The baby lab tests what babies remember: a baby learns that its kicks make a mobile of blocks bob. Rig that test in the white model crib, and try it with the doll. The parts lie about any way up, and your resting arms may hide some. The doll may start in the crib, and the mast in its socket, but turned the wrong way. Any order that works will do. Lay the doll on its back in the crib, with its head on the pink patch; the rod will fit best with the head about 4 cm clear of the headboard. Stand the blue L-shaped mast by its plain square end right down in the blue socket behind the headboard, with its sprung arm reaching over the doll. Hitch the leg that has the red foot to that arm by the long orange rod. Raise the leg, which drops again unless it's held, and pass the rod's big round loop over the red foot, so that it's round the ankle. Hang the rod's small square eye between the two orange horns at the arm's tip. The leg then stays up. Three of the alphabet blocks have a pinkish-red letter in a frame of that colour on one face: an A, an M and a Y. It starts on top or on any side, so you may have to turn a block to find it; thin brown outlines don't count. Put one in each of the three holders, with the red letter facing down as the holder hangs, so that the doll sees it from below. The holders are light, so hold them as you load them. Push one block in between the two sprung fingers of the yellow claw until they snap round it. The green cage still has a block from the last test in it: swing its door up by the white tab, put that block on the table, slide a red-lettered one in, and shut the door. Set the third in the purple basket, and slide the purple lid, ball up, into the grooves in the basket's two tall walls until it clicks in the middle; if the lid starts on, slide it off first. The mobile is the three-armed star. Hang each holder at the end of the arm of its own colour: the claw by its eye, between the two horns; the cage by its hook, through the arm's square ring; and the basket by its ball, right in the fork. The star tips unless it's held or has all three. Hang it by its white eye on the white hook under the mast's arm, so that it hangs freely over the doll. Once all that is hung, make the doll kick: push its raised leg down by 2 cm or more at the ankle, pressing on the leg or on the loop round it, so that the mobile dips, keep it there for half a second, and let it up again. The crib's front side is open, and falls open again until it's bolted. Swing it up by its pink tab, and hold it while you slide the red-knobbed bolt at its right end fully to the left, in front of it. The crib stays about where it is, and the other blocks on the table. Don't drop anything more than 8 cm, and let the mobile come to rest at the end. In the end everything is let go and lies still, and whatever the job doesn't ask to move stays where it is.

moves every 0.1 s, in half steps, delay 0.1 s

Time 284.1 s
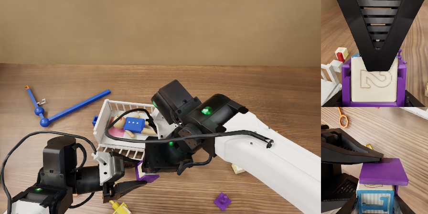C553 R487631303447585496582553523029 L485637304595523520518507402042

R503514504496506494490 L504492502
R503514504495506496490 L504492502
R503512504495506496490 L504492502
R503514504495506496490 L504492502
R503512504495506496490 L504492502
R506508505496506498490 L504490502
R510502507496506498490 L504490502
R513496506496506503490 L504490502
R514490507497504505490 L504490502
R517486506497504507490 L504490502
R519482507496504509490 L502492501
R522486504495502511490 L502494501
R523490498496502513490 L501494503
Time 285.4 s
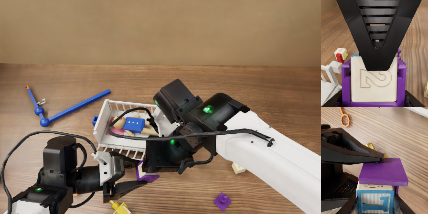C553 R487630303445583494581555521029 L485637304596523519518506402042

R523492498497502512490 L501496503
R522492500497502514490 L498496504
R521490502498500519490 L497496505
R515490501499500520490 L497496505
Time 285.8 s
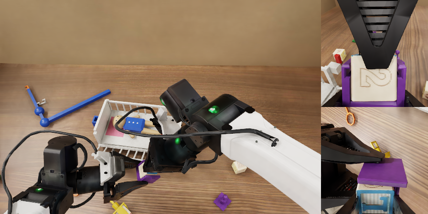C553 R487631303439579492576561520029 L485637304596522518517506402042

R508488502501498516490 L497496505
R508490502503498512490 L498498504
R510490503502500510490 L498498504
R511490501501502507490
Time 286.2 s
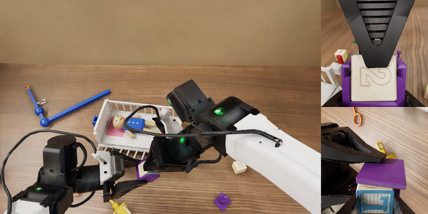C553 R487631304435575491573565520029 L485636304596523519518508402042

R511490501
R511490501
R511490501
R511490501
